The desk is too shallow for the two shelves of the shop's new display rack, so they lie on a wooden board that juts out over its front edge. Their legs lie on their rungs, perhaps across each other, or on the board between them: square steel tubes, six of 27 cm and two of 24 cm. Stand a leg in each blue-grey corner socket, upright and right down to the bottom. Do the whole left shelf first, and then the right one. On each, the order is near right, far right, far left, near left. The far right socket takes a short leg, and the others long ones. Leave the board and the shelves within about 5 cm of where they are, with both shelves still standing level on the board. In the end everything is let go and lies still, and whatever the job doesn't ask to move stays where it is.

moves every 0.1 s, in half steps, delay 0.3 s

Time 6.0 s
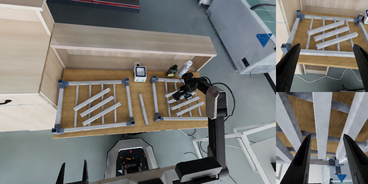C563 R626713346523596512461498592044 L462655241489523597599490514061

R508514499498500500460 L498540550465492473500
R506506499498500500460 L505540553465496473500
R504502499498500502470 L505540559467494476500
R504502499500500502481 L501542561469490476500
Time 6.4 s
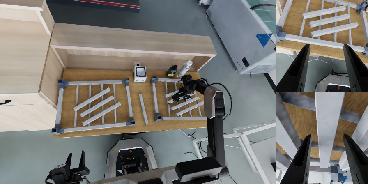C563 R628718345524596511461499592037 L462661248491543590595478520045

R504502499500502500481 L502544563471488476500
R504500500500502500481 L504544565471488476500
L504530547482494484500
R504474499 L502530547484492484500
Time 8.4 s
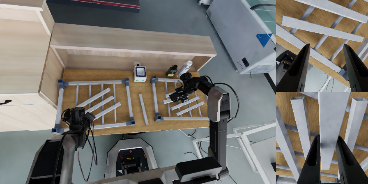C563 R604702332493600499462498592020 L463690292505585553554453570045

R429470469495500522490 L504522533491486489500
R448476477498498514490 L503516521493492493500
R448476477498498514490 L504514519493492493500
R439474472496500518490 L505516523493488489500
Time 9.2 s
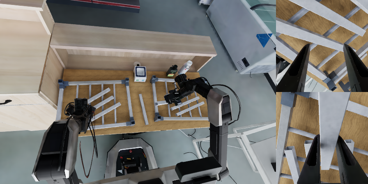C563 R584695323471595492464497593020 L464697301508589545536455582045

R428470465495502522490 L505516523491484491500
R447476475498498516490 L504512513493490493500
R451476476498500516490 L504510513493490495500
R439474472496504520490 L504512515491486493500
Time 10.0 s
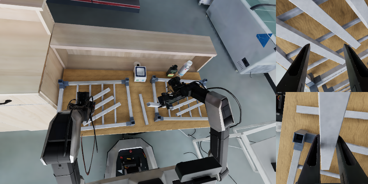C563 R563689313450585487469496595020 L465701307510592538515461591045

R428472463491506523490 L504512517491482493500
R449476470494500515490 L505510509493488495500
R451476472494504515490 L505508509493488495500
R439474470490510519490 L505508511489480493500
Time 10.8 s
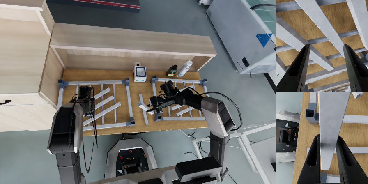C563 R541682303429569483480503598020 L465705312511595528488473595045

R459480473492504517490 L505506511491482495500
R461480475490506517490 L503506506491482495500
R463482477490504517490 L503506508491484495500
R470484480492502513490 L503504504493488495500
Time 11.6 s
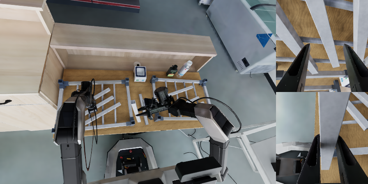C563 R527677296415550482489516598020 L465707314512597519461487591045

R482492486497498508490 L504504502494488497500
R487494488497498506490 L504502502496494498500
R491496491 L503504504490484497500
R495498493 L505504507485470494500
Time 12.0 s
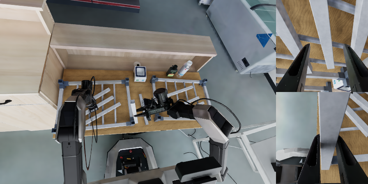C563 R524676295413545482489517598020 L465708315512598516452492587045

R495496493 L505506507491480495500
R495496495 L505504505
R495496495 L504500500
R497496496
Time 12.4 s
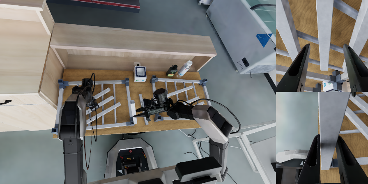C563 R523675294412544482489518598020 L466708316513599511440499580045

R498498498
hold
hold
hold
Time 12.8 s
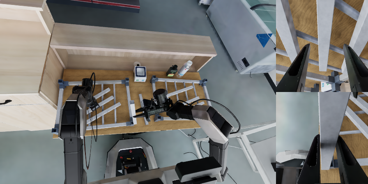C563 R523675293412543481488518598020 L466709316513599511439500579045

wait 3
R500508498 L504512499
R498516498498500498490 L508522497
R498528498 L508530499
R500538498 L506534499
R500536498 L502530500
R500534500 L502526500
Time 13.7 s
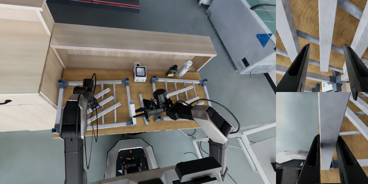C563 R522676293412543481488518598020 L467710316514598511439500580045

R496520503 L502522502
R496518503 L502520502
R489518507 L502518500
R485516510 L500518502
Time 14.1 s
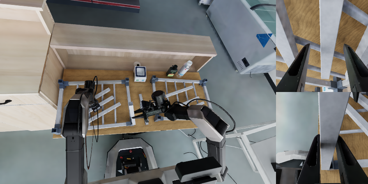C563 R522680293411542481488518598020 L468715316514598510439500580045

R487520510 L500512500500502500460
R488520513 L498506500500502500460
R498522504504500502490 L498502502500500500469
R509522495509500509490 L498502502502500500482
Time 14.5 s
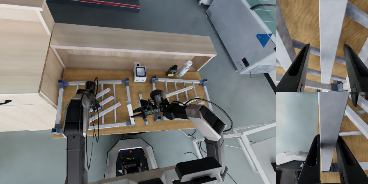C563 R520681294411542481488519597020 L468718316514598510440501580039

R520516488514500514490 L498502502502500500482
R528516485516502516490 L498502502500500500482
R524516489511502507490
R523522493507502505490
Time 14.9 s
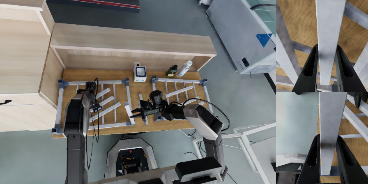C563 R519682294409538481486516598020 L468719316514598510440501580020

R523524493505504505490
R525528493505504505490
R523530495504502502490
R521530497
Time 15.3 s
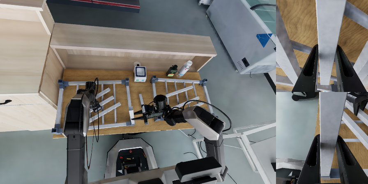C563 R522681291406530483484505599020 L468719317514598510440500580020

R519534496500502498490
R521536497498504498490
R518538498498504498490
R514532500497504496490
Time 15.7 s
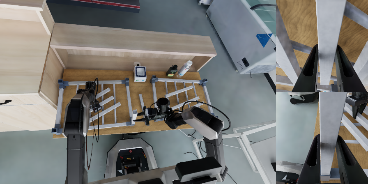C563 R524682290404525484484499599020 L468719317514598510440500580020

R510522501497502496490
R508514501497502496490
R508514503497502496490
R508514503497502496490
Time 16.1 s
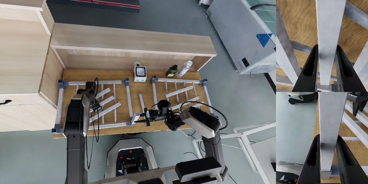C563 R525685289404524486485497599020 L468719317514598510440500580020

R508514501497502496490
R508514501
R506512501
R502508500
R502508500
R502508500
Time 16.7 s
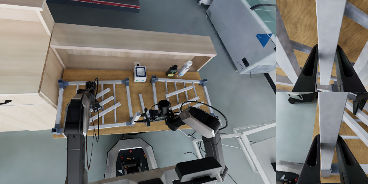C563 R526686289404525486485498599020 L468719317514598510440500580020

R502508500
R502508500498500498525 L500470500
R502506500498500498525 L500440500
R500502500500500500520 L500440502
R521476507507500507500 L507430527515510506490
R551470510507498507500 L512434536521520509490
R551474512 L514446530519518508490
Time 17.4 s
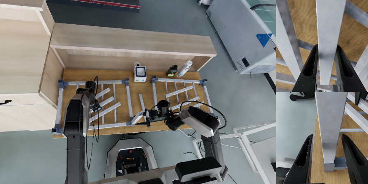C563 R528690289405528485486503599041 L468715315514599508440503580020

R552464519500508498500 L515456528517516508490
R559458511495510493500 L513466528517518508490
R567450510495512493500 L514466532519520508490
R542454515502510500500 L509470523515510506490
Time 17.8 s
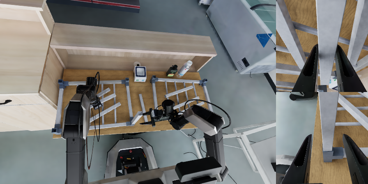C563 R536690290405528486486503599043 L470707319512598515449493586020

R541452511499514496500 L513470528517512506490
R552448506493518489500 L516468534521520511490
R550448506493516489500 L516472530519518510490
R549436514499520492500 L520470533519520510490
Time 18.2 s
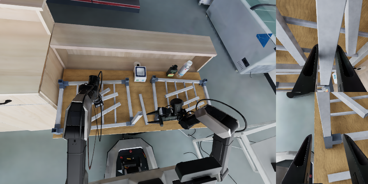C563 R546686292406534491494510599043 L472704323510597522459484590020

R555436511495524489500 L520468537523522511490
R543444507499520492500 L518472531519516508490
R543438507501522492500 L520468533521518511490
R552440504497524490500 L522468535523522513490
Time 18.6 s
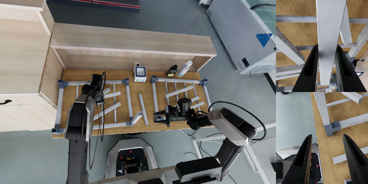C563 R556680292410543499508519598043 L475701329507595531474472592020

R544446505501520494500 L520470531519516508490
R545440510505522495500 L521470529519516510490
R554440507501526490500 L522468535523520513490
R544446503503522492500 L520470531519516508490
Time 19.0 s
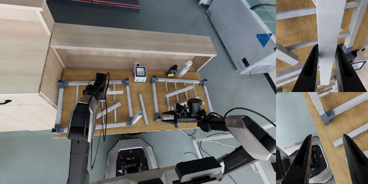C563 R566674292415552510525523594043 L479699335505591541489460591020

R543438507507522495500 L523470529519516510490
R554440505503526492500 L522470533522518515490
R546444506505522495500 L523472529519516510490
R546438506509524495500 L525472527519516510490
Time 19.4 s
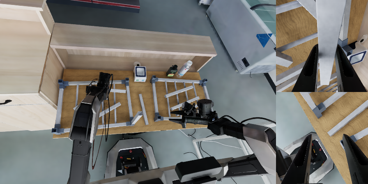C563 R576668292422560521542523588043 L482696340505587549503450587020

R554440505507528493500 L524470533523518513490
R546446504509522495500 L523472529521514511490
R546442504509524495500 L527472526519514512490
R556444501507528493500 L528468532522518515490
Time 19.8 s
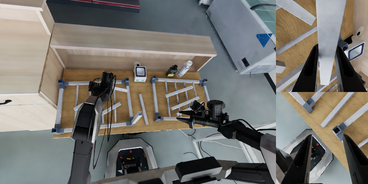C563 R586662293432566532558522579043 L486693345504581559518442579020

R542448501509520495500 L525470525519514510490
R542446503510522497500 L525468527523514513490
R550446500507528495500 L528464534526518517490
R555444499509528493500 L538462537530520520490
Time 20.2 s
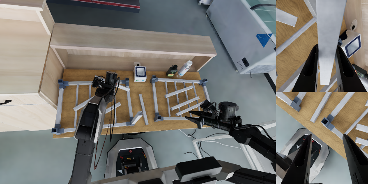C563 R596655293443570543572517568043 L491691350505574567533436569020

R551442498511526495500 L540462535530520522490
R547448498511524495500 L538464533530518522490
R545452497511522495500 L535464530530516522490
R538456499509520495500 L535460530532514522490
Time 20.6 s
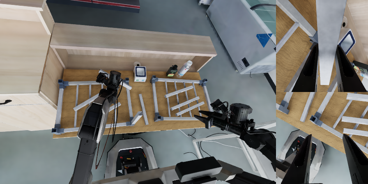C563 R605648292455573552583513554043 L496687356505563577550431553020

R536458498508520497500 L535462529531512524490
R531460498508516497500 L533464524531508526490
R529464496508516497500 L532464522531506524490
R527466497508514497500 L530466520531504524490
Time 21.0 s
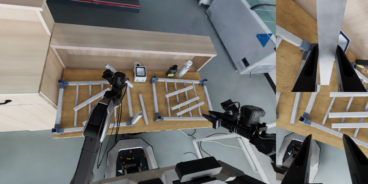C563 R614643292467573559591508541043 L502683362505549587567434533020

R525468497508512497500 L526468519531502526490
R523468497508512499500 L524468517531500526490
R519470496506512499500 L524468515531498526490
R518472498506510499500 L521470513529494528490
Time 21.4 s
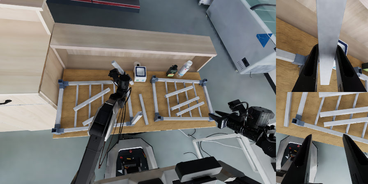C563 R619639291476573563595504531043 L507681366502533594581444518020

R514474498508508499500 L519470510527492528490
R514476498508508499500 L517474508525492527490
R513476496506508499500 L515474506523494525490
R508480497506504499500 L510478503516496514490
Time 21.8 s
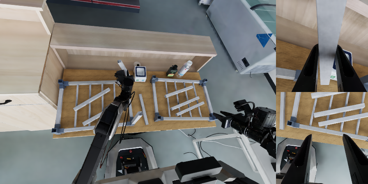C563 R623636291482573566597503524043 L511679369495516599592461511020

R506480499506504499500 L506478503513496512490
R508480499506504499500 L503474504514494516490
R508480497506504499500 L504474502511496507490
R508480497506504501500 L504478500506498499490
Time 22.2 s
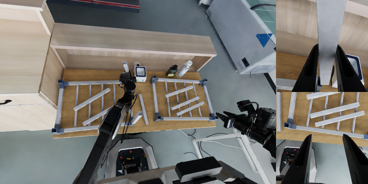C563 R626634291486573567598501519043 L513679370490505599597476511020

R504482499506504501500 L502478500
R500484500506502501500 L500474500
R498486498506498501500 L502474500
R496486498506498501500 L500476500
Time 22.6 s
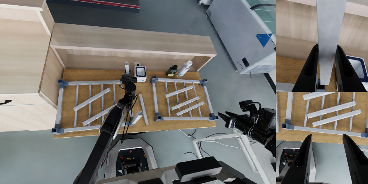C563 R628633290489573568599500516043 L513679370488501599598482512020

R496488498506498501500 L502478500
R496488500 L500486500
R498490500 L500494500
R498494500
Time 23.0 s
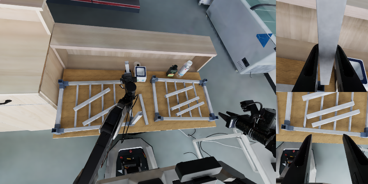C563 R628633290490572568599500514043 L513677370488500599598482512020

hold
hold
hold
hold
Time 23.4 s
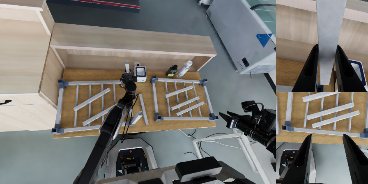C563 R628632290490571569599500515043 L513676370488499599598481512020

L498510500
L496520498
L494532497
L494542499
L496544500
L496540498
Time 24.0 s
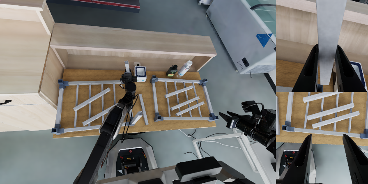C563 R628631290489571569599500515043 L513676370488498599597480512020

L497526496
L495526493
L494524487
L492524483
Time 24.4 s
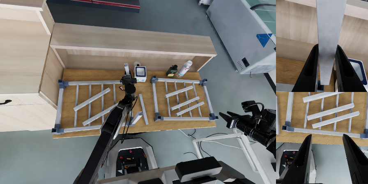C563 R628631290489571569599500515043 L513679369487496599597479512020

L488524480
L482522480
L480524483
L479524487
